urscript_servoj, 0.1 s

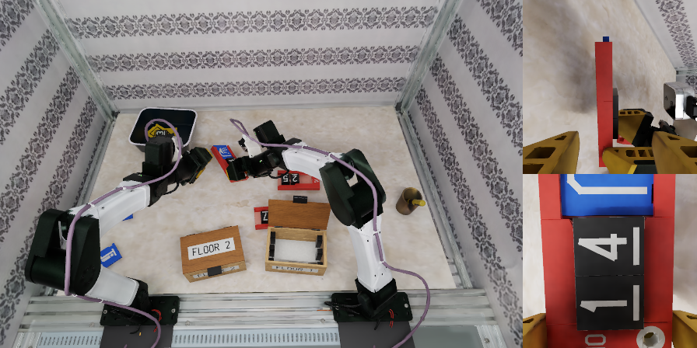R joints 33 122 87 -19 -33 16, 388 49 72, 12 72 -69, 50 -64 -58, 70. L joints -15 85 47 3 21 -57, 385 142 142, 65 -53 -54, 19 -58 79, 44. Camera -167 -41 893, 56 2 -83, -1 -100 -3
servoj([0.5686, 2.1311, 1.5120, -0.3379, -0.5812, 0.2831]) # right
rq_move(63) # right
servoj([-0.2667, 1.4785, 0.8196, 0.0463, 0.3731, -0.9948]) # left
rq_move(135) # left

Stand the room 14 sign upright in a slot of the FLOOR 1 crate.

servoj([0.5672, 2.1240, 1.5087, -0.3338, -0.5878, 0.2773]) # right
rq_move(93) # right
servoj([-0.2810, 1.5118, 0.8159, 0.0612, 0.3739, -0.9895]) # left
rq_move(134) # left
